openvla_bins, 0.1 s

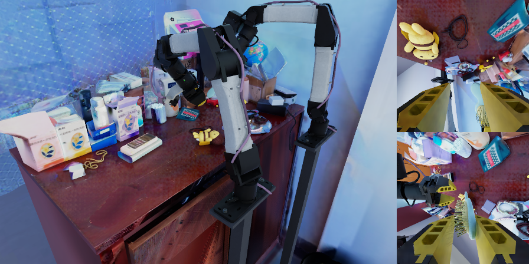R 98 -234 1077, -54 84 6, 51 28 81, 30. L 4 -125 1047, 50 53 68, -32 -62 72, 49. Camera 564, 0 -87 -50

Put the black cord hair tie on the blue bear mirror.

132 124 133 139 121 122 67 126 133 131 128 133 141 130
